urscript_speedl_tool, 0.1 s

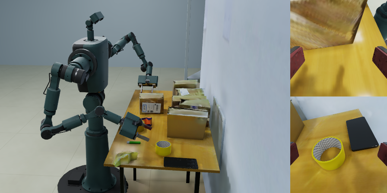R 15 719 1401, 90 43 -6, -15 20 -97, 86. L 12 745 2145, -10 57 -82, -99 0 12, 72. Camera 850, 0 34 94, 100 0 0

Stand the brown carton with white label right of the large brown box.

speedl(in_tool([0.126, -0.224, 0.102, 0.51, 0.62, 0.41]), a=5) # right
rq_move(0) # right
speedl(in_tool([0.000, 0.000, 0.000, 0.00, 0.00, 0.00]), a=5) # left
rq_move(43) # left
